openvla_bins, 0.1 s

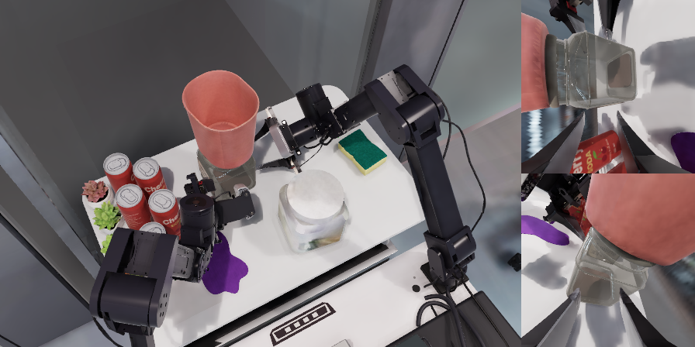R -14 -41 1170, -90 43 8, -43 -90 1, 51. L -115 37 1101, 0 -50 87, 23 84 49, 48. Camera 1035, 0 -53 -85

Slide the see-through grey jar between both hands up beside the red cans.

125 130 127 128 127 127 147 129 131 122 128 128 128 139
